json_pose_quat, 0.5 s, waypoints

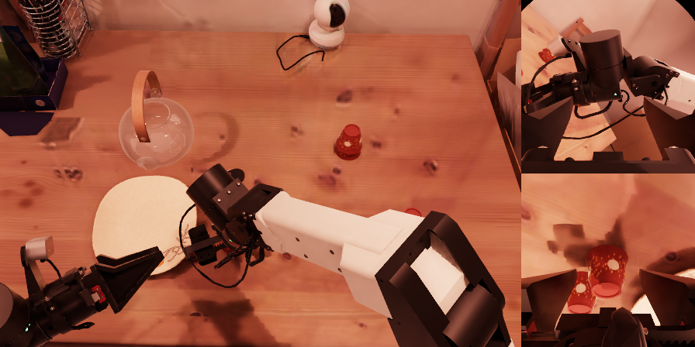R 375 44 31, 39 16 -91, -38 92 -1, 69. L 259 136 195, 53 -85 4, -50 -27 82, 70. Camera -12 -10 769, 58 1 -82, 0 -100 -1
{"right": {"position": [0.375, 0.044, 0.031], "rotation": [0.210, -0.191, 0.958, 0.039], "gripper": 0.069}, "left": {"position": [0.259, 0.136, 0.195], "rotation": [0.603, 0.693, -0.015, 0.395], "gripper": 0.070}}

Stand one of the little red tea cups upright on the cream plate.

{"right": {"position": [0.376, 0.045, 0.030], "rotation": [0.212, -0.193, 0.957, 0.040], "gripper": 0.030}, "left": {"position": [0.260, 0.134, 0.195], "rotation": [0.603, 0.694, -0.015, 0.394]}}
